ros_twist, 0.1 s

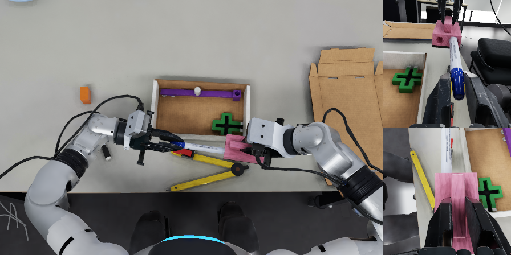R 259 -101 138, 9 67 -74, 99 -13 0, 14. L 266 41 114, -13 -98 -13, -98 12 13, 12. Camera 60 6 938, 28 1 -96, 3 -100 0

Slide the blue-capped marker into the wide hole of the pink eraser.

right_twist: {linear: {x: 0.000, y: 0.000, z: 0.000}, angular: {x: 0.00, y: 0.00, z: 0.00}}
right_gripper: {position: 0.000}
left_twist: {linear: {x: -0.010, y: -0.065, z: 0.000}, angular: {x: 0.00, y: 0.00, z: 0.00}}
left_gripper: {position: 0.000}
